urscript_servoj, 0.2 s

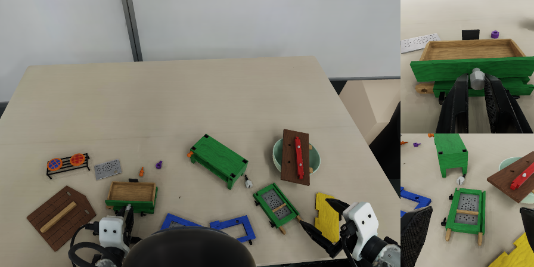R joints 17 -46 -39 -15 35 25 59, 240 -272 118, 77 52 -37, 56 -83 2, 82. L joints 13 3 5 -20 -2 8 -11, 288 162 33, 98 -9 -17, -9 -100 0, 14. Camera 19 2 671, 63 -3 -78, -2 -100 2
servoj([0.2956, -0.7969, -0.6800, -0.2650, 0.6178, 0.4281, 1.0371]) # right
rq_move(0) # right
servoj([0.2355, 0.0465, 0.0931, -0.3535, -0.0281, 0.1361, -0.1967]) # left
rq_move(212) # left

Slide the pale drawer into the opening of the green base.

servoj([0.1250, -0.8068, -0.5297, -0.1848, 0.6082, 0.3902, 1.0573]) # right
servoj([0.2333, 0.0599, 0.1049, -0.5336, -0.0475, 0.3142, -0.1948]) # left
rq_move(255) # left
